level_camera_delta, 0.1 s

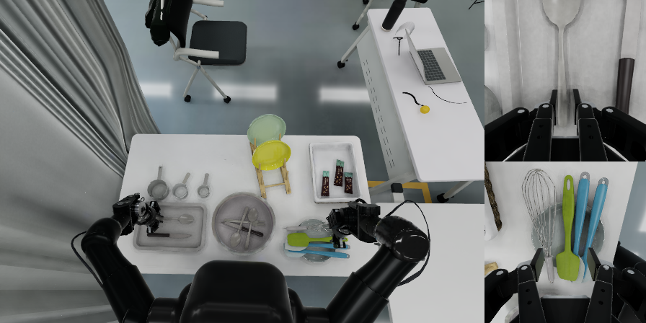R 339 1110 202, 0 100 0, 1 0 -100, 59. L -371 1238 286, 15 98 11, -3 12 -99, 19. Camera 1268, -1 91 41, 100 1 0

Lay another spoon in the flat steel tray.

R500500500500500500501 L517460497502512501511
